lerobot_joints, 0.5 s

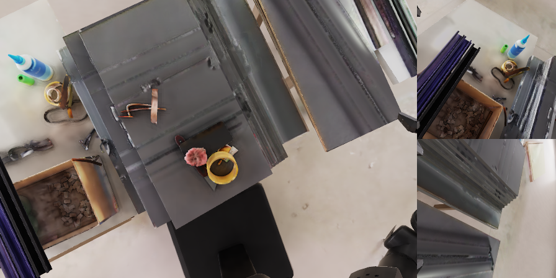R joints 7 -39 -53 -116 10 57 96, 355 -538 434, 71 40 -58, 49 -87 -1, 107. L joints 39 75 65 -114 0 45 -85, 387 551 506, 48 -8 -87, -73 -58 -35, 107. Camera 399 -27 1133, 2 -4 -100, -34 -94 3
{"right_j1.pos": 7.2, "right_j2.pos": -38.8, "right_j3.pos": -53.2, "right_j4.pos": -116.2, "right_j5.pos": 9.7, "right_j6.pos": 56.6, "right_j7.pos": 95.8, "right_grip.pos": 100, "left_j1.pos": 38.7, "left_j2.pos": 74.7, "left_j3.pos": 64.6, "left_j4.pos": -114.4, "left_j5.pos": 0.2, "left_j6.pos": 45.5, "left_j7.pos": -84.8, "left_grip.pos": 100}

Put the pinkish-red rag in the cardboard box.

{"right_j1.pos": 7.2, "right_j2.pos": -38.8, "right_j3.pos": -53.2, "right_j4.pos": -116.2, "right_j5.pos": 9.7, "right_j6.pos": 56.6, "right_j7.pos": 95.8, "right_grip.pos": 100, "left_j1.pos": 60.3, "left_j2.pos": 104.7, "left_j3.pos": 72.9, "left_j4.pos": -112.4, "left_j5.pos": -3.6, "left_j6.pos": 35.6, "left_j7.pos": -85.9, "left_grip.pos": 100}
